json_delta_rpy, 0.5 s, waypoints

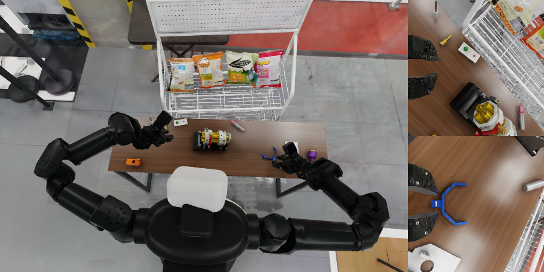R 365 -383 38, 40 30 -87, 59 -81 0, 30. L 426 175 188, 40 -23 -89, -66 -74 -10, 20. Camera 4 -26 1327, 35 2 -94, 5 -100 -1

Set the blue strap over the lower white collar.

{"right": {"position": {"x": 0.2, "y": -0.1, "z": -3.8}, "rotation": {"roll": -0.3, "pitch": -0.1, "yaw": 0.0}, "grip": 0.00}, "left": {"position": {"x": 0.2, "y": -0.2, "z": 0.0}}}
